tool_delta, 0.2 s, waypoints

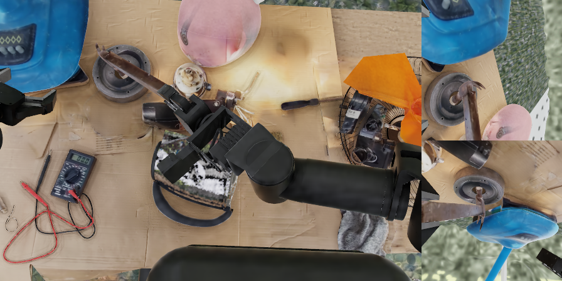R -90 777 286, -63 45 64, -34 -89 30, 26. L -375 774 320, 34 60 73, 90 0 -43, 107. Camera 971, 0 97 23, 100 0 0

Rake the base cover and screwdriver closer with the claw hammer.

R507506493501502499474
